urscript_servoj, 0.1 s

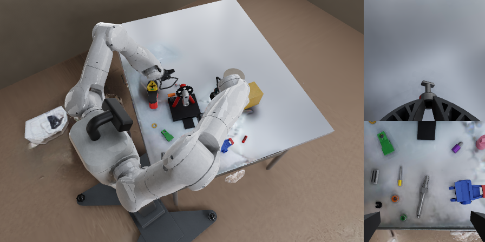R joints 64 -70 -65 -93 90 38 65, 391 -122 334, -5 21 -98, 94 -32 -12, 89. L joints -35 -61 91 -99 143 -17 3, 500 391 63, 50 23 -83, 83 -41 39, 17. Camera -6 -449 1199, 30 41 -86, 81 -59 0
servoj([1.1239, -1.2229, -1.1423, -1.6295, 1.5690, 0.6599, 1.1288]) # right
rq_move(2) # right
servoj([-0.6142, -1.0704, 1.5829, -1.7279, 2.5011, -0.2987, 0.0442]) # left
rq_move(207) # left

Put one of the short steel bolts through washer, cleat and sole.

servoj([-0.6752, -1.0359, 1.6241, -1.7630, 2.5329, -0.2332, 0.0391]) # left
rq_move(255) # left
